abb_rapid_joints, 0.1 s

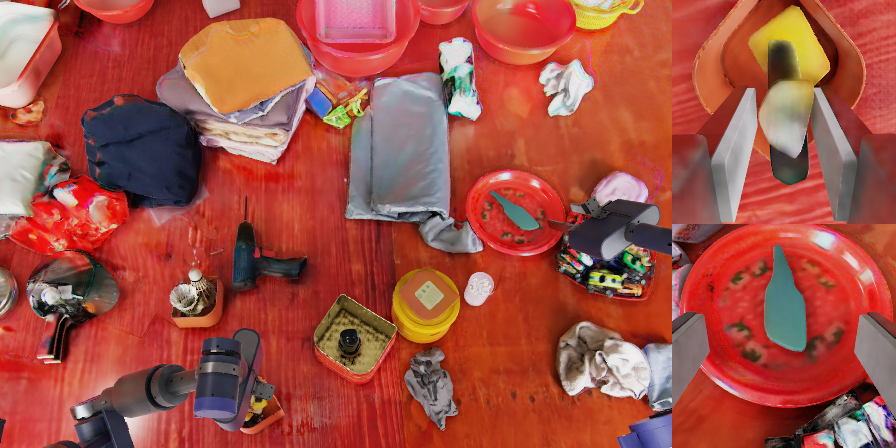R joints 95 -34 -81 -88 78 59 -29, 582 -521 156, 60 40 -69, 55 -83 -1, 63. L joints 60 92 -34 -117 -33 131 12, 228 149 120, -1 1 -100, -97 25 2, 23. Camera -20 -24 1284, 47 0 -88, -3 -100 -1
T_ROB_R: MoveAbsJ [94.9,-34.1,-80.8,-87.8,77.8,59.2,-28.9], vmax, fine, tool0;
T_ROB_R: g_MoveTo 62.5;
T_ROB_L: MoveAbsJ [60.4,92.4,-33.9,-117.4,-33.1,130.8,12.2], vmax, fine, tool0;
T_ROB_L: g_MoveTo 22.9;

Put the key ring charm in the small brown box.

T_ROB_R: g_MoveTo 62.9;
T_ROB_L: MoveAbsJ [60.6,92.1,-33.7,-116.6,-32.9,130.1,12.6], vmax, fine, tool0;
T_ROB_L: g_MoveTo 11.6;
